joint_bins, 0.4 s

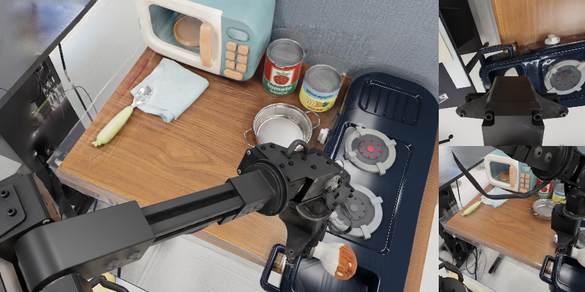R joints -32 0 31 -11 57 -108, 213 -164 112, -3 -15 -99, 99 -15 -1, 15. Camera 17 -136 615, 46 23 -86, 45 -89 0

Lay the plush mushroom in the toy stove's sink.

108 140 136 129 100 89 0
